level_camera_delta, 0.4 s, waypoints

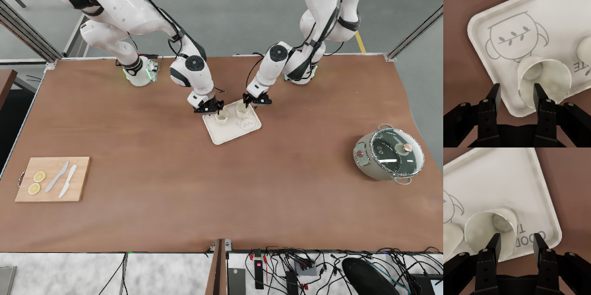R -51 832 492, 15 99 0, -99 15 -1, 44. L 155 835 535, -15 99 -1, -99 -15 -2, 46. Camera 937, -1 94 33, 100 1 0

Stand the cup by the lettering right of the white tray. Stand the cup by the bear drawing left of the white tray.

R505530499500500500501 L495531500500500500499
